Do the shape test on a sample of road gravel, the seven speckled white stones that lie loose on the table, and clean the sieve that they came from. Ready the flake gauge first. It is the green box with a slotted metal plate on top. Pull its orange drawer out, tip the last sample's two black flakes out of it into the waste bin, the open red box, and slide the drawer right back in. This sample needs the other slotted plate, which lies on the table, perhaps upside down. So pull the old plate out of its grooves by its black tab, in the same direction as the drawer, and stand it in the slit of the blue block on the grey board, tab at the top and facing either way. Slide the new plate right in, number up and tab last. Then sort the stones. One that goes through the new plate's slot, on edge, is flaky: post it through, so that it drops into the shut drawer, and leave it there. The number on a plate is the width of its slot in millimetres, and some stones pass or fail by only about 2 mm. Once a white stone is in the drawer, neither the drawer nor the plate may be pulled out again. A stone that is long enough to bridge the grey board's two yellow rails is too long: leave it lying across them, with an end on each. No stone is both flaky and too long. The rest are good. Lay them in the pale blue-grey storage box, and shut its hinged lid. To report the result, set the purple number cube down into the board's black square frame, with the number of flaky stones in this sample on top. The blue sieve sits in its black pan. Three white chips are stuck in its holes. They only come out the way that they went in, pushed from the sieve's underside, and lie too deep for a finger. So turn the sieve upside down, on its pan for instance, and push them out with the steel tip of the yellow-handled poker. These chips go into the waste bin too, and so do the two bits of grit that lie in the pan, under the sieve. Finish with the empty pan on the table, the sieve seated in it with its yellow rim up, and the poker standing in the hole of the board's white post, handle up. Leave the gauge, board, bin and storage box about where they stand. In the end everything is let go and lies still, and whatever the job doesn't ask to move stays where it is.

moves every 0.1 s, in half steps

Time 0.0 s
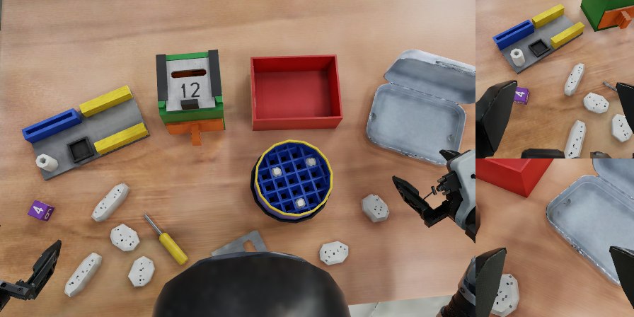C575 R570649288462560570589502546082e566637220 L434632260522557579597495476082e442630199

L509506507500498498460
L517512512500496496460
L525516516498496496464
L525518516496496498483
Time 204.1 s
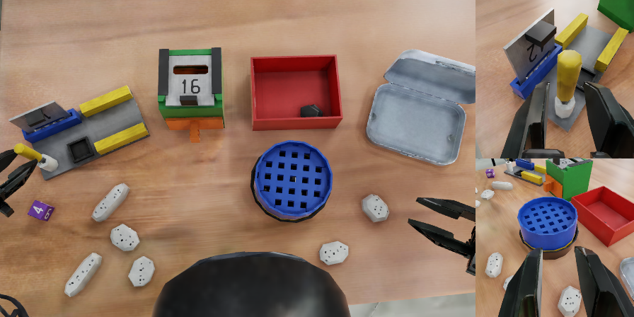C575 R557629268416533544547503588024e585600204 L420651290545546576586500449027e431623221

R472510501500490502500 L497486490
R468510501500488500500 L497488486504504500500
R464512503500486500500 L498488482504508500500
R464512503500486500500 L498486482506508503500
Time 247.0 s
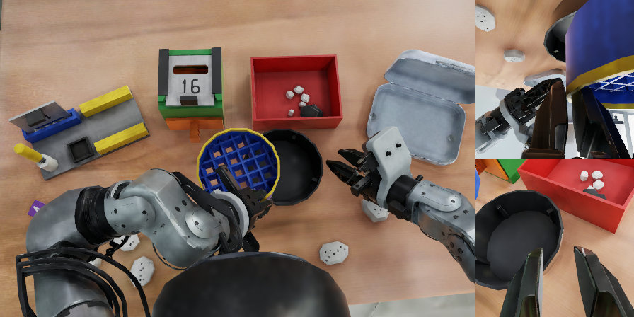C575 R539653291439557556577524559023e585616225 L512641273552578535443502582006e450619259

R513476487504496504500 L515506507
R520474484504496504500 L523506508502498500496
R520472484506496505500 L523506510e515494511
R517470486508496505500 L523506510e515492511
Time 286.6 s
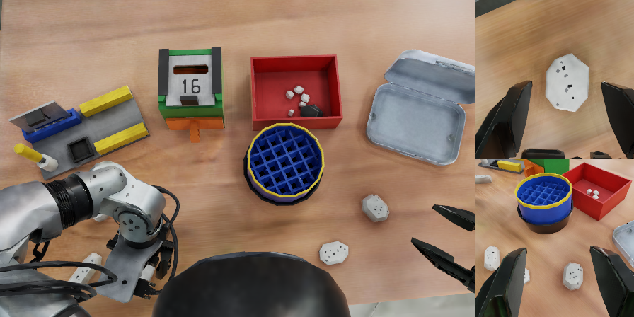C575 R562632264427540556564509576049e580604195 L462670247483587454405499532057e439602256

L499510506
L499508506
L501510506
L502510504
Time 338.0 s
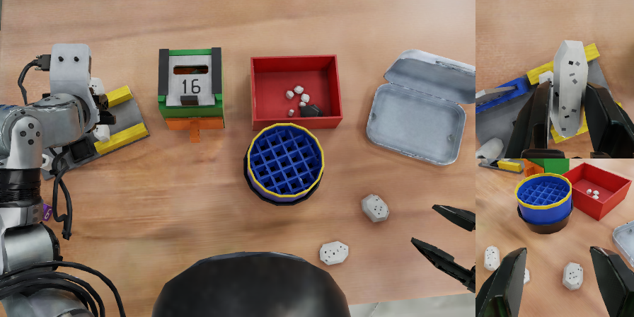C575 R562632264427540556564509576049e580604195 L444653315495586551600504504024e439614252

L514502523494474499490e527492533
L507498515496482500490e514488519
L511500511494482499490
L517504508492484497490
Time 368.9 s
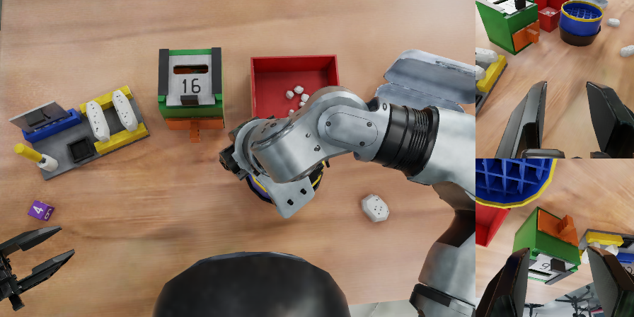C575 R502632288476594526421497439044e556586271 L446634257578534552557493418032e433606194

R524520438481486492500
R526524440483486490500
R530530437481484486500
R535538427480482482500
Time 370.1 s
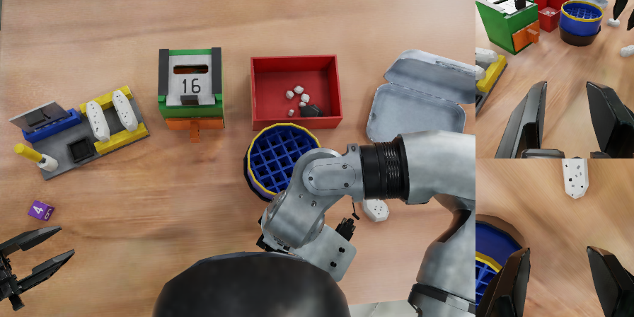C575 R518651261504600496444499417044e556591271 L446634257578534552557493418032e433606194

R526540456486482479500
R521526470489488485500
R518520478491492489500
R516518477491492489500
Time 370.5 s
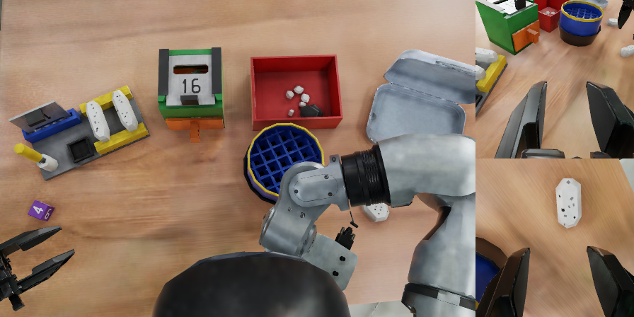C575 R521655256513599492451499413044e553594272 L446634257578534552557493418032e433606194

R516520475491490489500e484506504
R514518479493492489500e484502504
R514514483493494491500
R510512483493496491500
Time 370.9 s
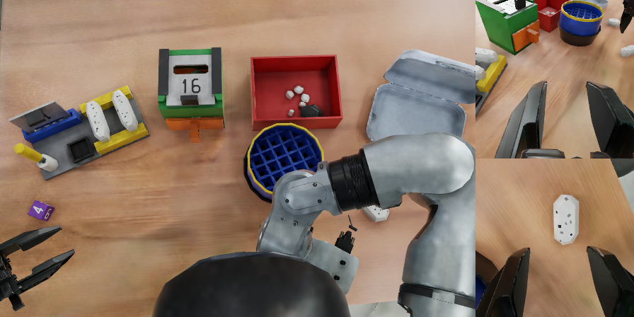C575 R523658254519598491455500411044e550595273 L446634257578534552557493418032e433606194

R510512483493496493500
R510512481493494493500
R512510483495496493500
R507506487494498495500
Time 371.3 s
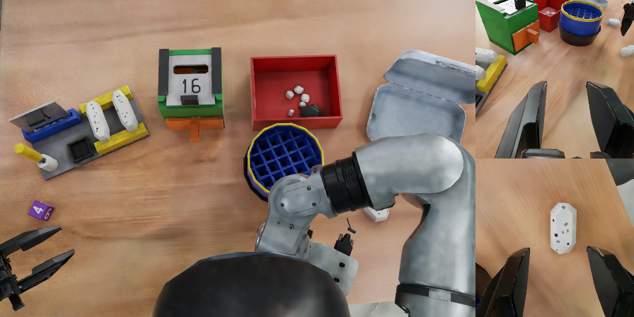C575 R524660252522597490457500410044e549596273 L446634257578534552557493418032e433606194

R505504490
R503502490
R503500492
R505500490
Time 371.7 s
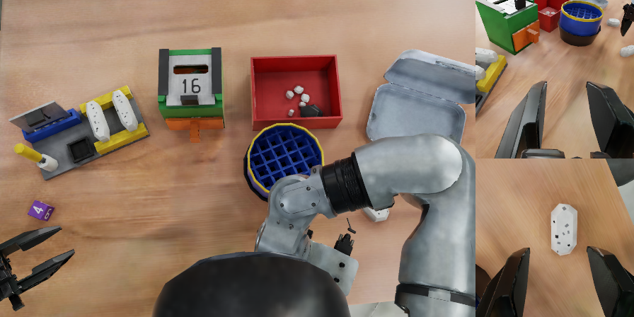C575 R524660252522597490457500410044e549597273 L446634257578534552557493418032e433606194

R505500490
R503500492
R503500494
R502500496
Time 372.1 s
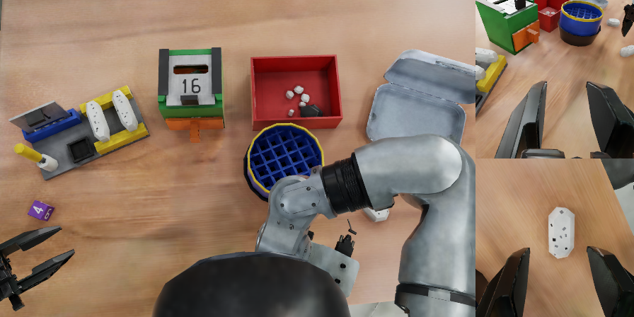C575 R524660251523597488457499410044e549597273 L446634257578534552557493418032e433606194

hold
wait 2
R500510498
R502522496
R502534496
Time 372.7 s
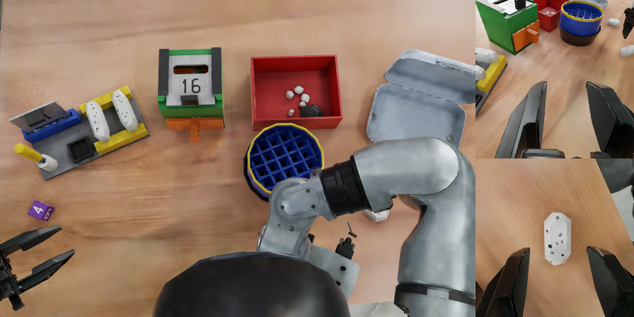C575 R525662250523596487457498410044e549599273 L446634257578534552557493418032e433606194

R502542498
R502540500
R502536504
R501528506
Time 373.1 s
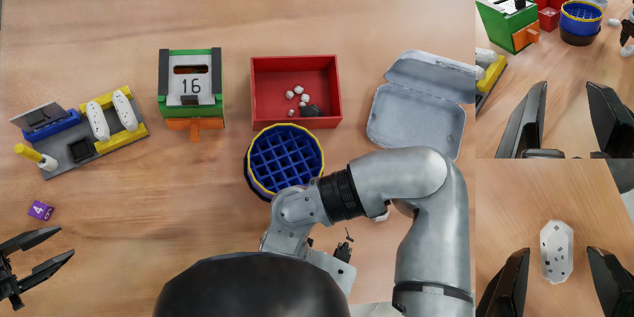C575 R525669249523596487457498410044e550604272 L446634257578534552557493418032e433606194

R502524504
R500514504504498500460
R500506504502498500460
R496504498500500500468
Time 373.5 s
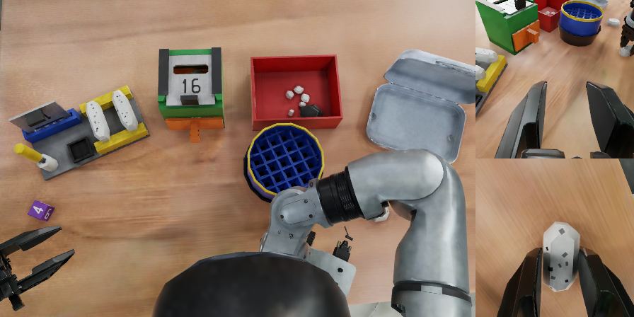C575 R526670250524597489458500409025e549606272 L446634257578534552557493418032e433606194

R498504498500502500475
R498504498500502500475
R498504498500502502475
R498490498
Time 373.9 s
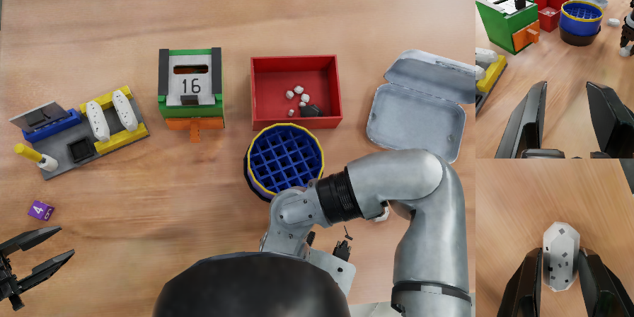C575 R526670250524597489458500409025e549605272 L446634257578534552557493418032e433606194

R498476498
R498454496
R496440498
R496456496
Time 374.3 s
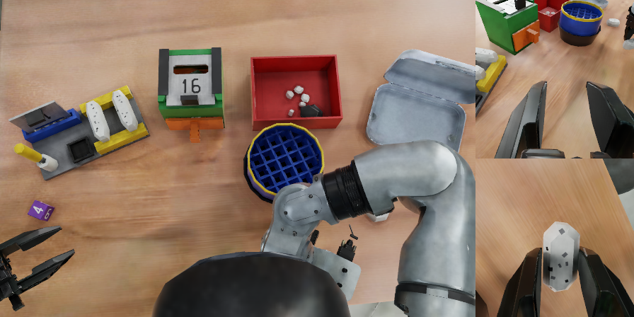C575 R526663250523597489457500410025e550600272 L446634257578534552557493418032e433606194

R499478494
R498496496
hold
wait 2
R503498508502510500490
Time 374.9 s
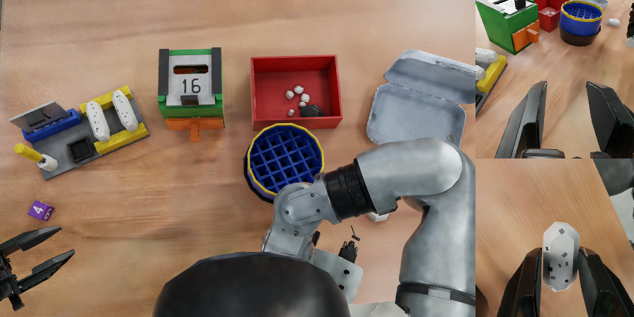C575 R526662250523597488457499410025e551599272 L446634257578534552557493418032e433606194

R511500515504520500490
R520500522506532503490
R524500526508540503490
R527500531510542505490
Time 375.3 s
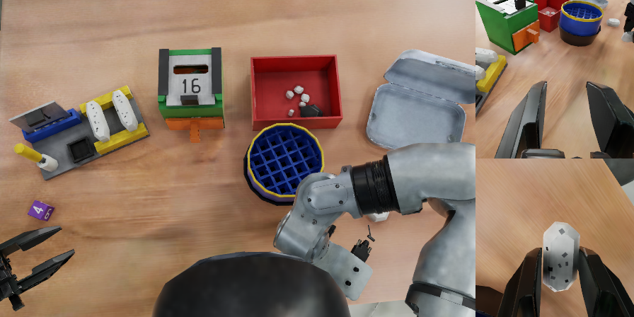C575 R530662254520597487439502421025e558597270 L446634257578534552557493418032e433606194

R525502533510544505490
R525502533508544505490
R525500535508544505490
R527500537508544503490
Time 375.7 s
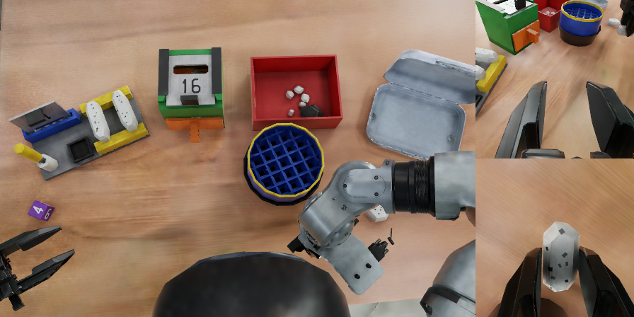C575 R535661259515598487420504440025e567595266 L446634257578534552557493418032e433606194

R526500539508546503490
R524500539506546505490
R526498539504548504490
R526498541504548504490
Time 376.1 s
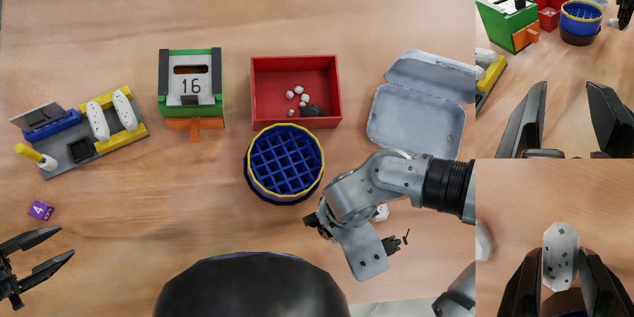C575 R540661265509599486407504464025e573593262 L446634257578534552557493418032e433606194

R528498541504548504490
R528496541504548504490
R528496543502548502490
R528494543502548502490
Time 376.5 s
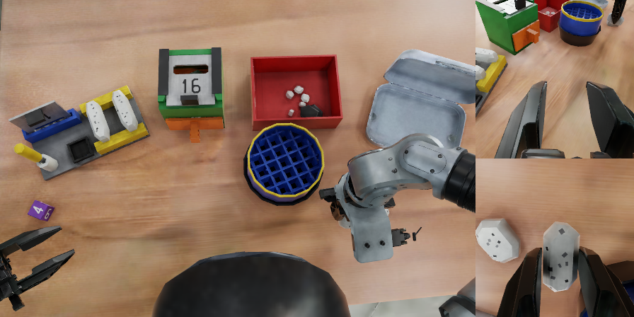C575 R545661271504599486400503491025e576591259 L446634257578534552557493418032e433606194

R530494545502550502490
R534494545500550502490
R532494545500550502490
R534494543500550502490
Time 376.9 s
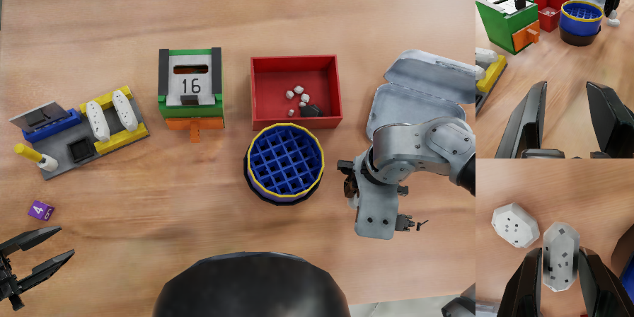C575 R550660278499599485402502519025e576591258 L446634257578534552557493418032e433606194

R534492543500550502490
R536492546500552500490
R536492544500552500490
R532494543500550500490
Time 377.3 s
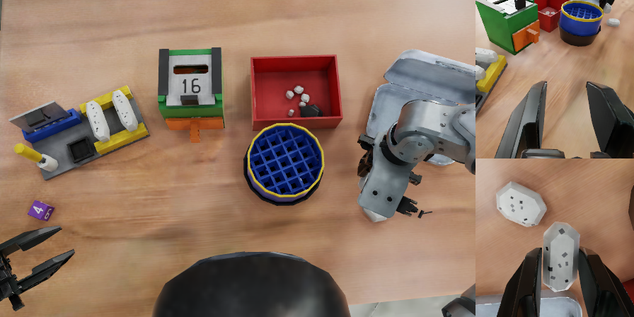C575 R555659285494599486411501546025e577591257 L446634257578534552557493418032e433606194

R532494543500550500490
R532494543500550498490
R532494541500552498490
R530494539500552500490
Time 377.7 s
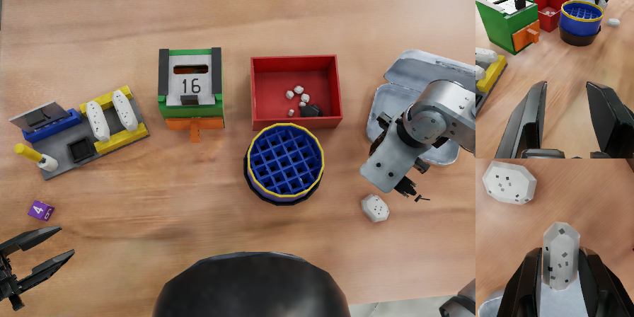C575 R560658291491599487428502569025e576592258 L446634257578534552557493418032e433606194

R530494539502552500490
R531494537502550500490
R531496537502550500490
R529496535504550502490
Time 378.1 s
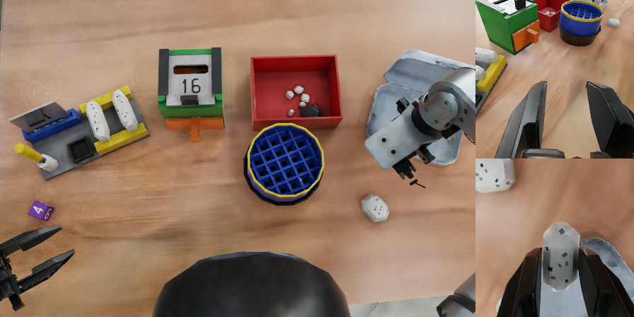C575 R564658296487599490450503586025e575593259 L446634257578534552557493418032e433606194

R527496535506552503490
R527496533506552503490
R525498531506552503490
R523498528506552503490
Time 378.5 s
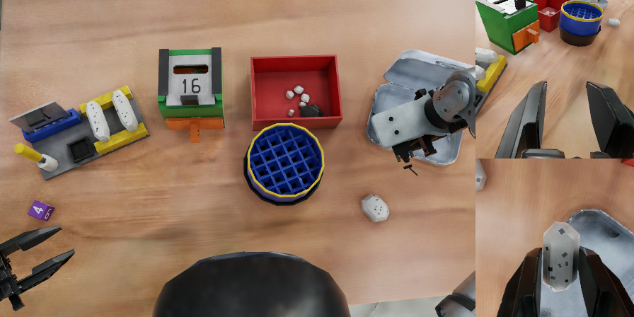C575 R567658300483598495476501597025e575595259 L446634257578534552557493418032e433606194

R524500526506550503490
R524500526506552505490
R524502524505552507490
R520502522505550507490
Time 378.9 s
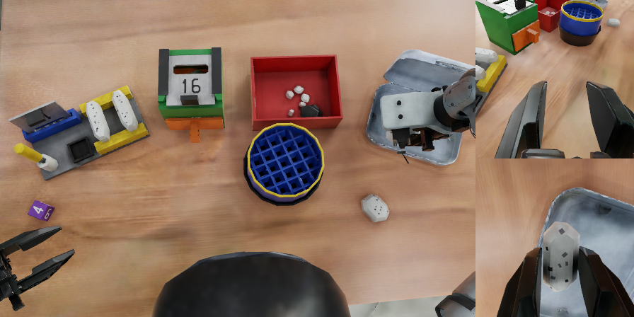C575 R569659303480598501505500600025e575596259 L446634257578534552557493418032e433606194

R520504520507550507490
R518504518507550507490
R519504516505550509490
R517512516505544507490
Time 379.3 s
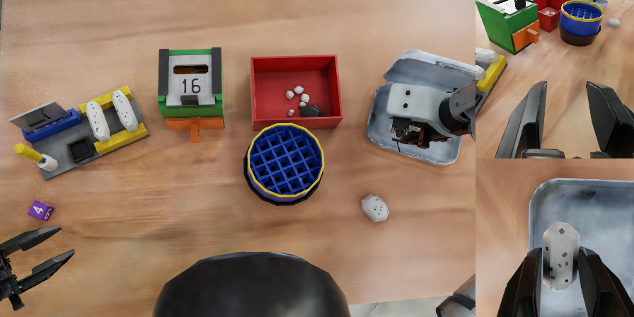C575 R571662304476597509532499595025e576597258 L446634257578534552557493418032e433606194

R517518514506536505490
R515518513506524503490
R513514511504514500490
R513512511504508498490
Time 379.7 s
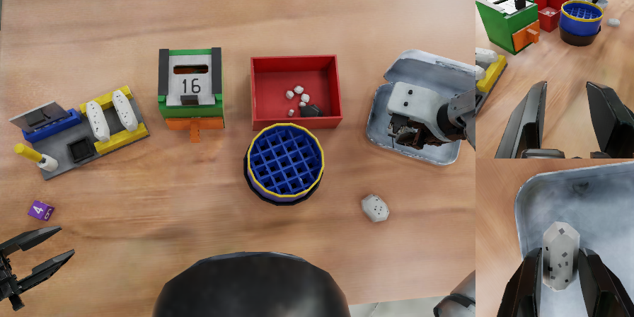C575 R572666305475596512543500590025e576599259 L446634257578534552557493418032e433606194

R511510509504504496490
R511510509504504496490
R511510509
R511512507
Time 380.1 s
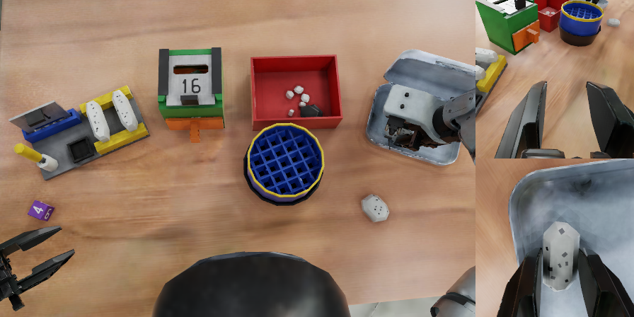C575 R572668305476596512544499590025e575601259 L446634257578534552557493418032e433606194

R511504507
R511498507
R511496509
R511496509
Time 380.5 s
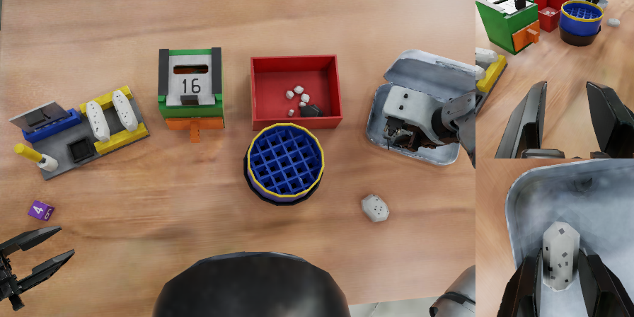C575 R572669305476596513544499590025e574602259 L446634257578534552557493418032e433606194

R511496507
R512496505
R508496503
R508496503
